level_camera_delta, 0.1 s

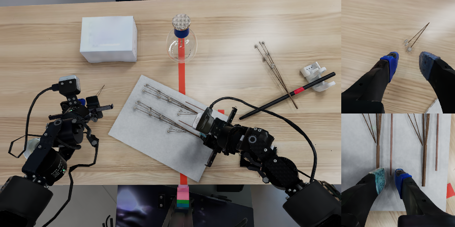R 56 685 87, -50 83 25, 46 1 89, 10. L -273 653 177, -10 81 58, 99 0 17, 27. Camera 701, -5 98 20, 100 6 0

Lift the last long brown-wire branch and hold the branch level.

R500500500500500500506 L500500500500500500501
